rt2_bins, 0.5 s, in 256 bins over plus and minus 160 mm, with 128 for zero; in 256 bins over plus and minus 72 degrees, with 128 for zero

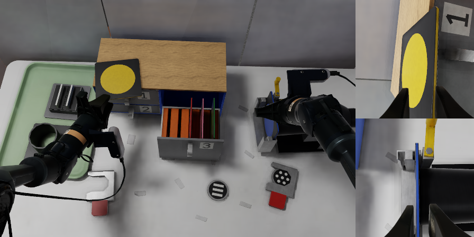R 396 -247 189, 50 4 -87, 7 -100 0, 12. L 415 185 169, 89 -35 -28, -34 -12 -93, 20. Camera -17 -7 956, 44 1 -90, 3 -100 0

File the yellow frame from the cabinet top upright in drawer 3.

0 128 128 128 128 128 128 226 129 129 126 130 126 127 201
